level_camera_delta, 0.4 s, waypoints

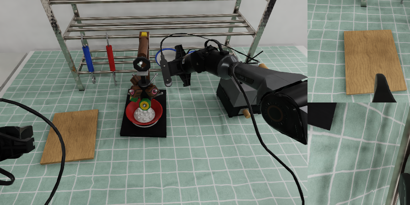R 76 438 594, -27 65 71, -24 -76 61, 4. L -270 312 219, -3 61 79, 100 0 3, 34. Camera 528, 0 72 69, 100 1 0

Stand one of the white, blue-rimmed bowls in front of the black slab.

R499492500502499501496 L500501500499500500501
